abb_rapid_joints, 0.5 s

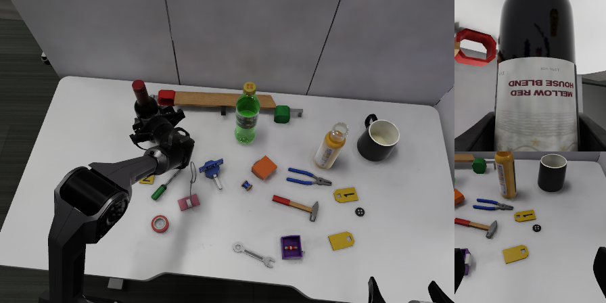R joints 4 0 -24 -3 59 -1, 115 -312 246, 88 3 -48, 4 -100 1, 99. L joints -27 122 -74 84 53 53, 492 260 124, 68 55 -49, -63 77 -1, 61. Camera -4 -7 938, 46 5 -89, 12 -99 0
T_ROB_R: MoveAbsJ [3.7,-0.2,-24.3,-2.6,59.1,-1.4], vmax, fine, tool0;
T_ROB_R: g_MoveTo 99.4;
T_ROB_L: MoveAbsJ [-27.0,122.0,-74.0,84.3,53.0,53.3], vmax, fine, tool0;
T_ROB_L: g_MoveTo 61.3;

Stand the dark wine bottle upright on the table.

T_ROB_L: MoveAbsJ [-27.1,125.1,-73.7,86.7,52.8,49.1], vmax, fine, tool0;
T_ROB_L: g_MoveTo 49.2;
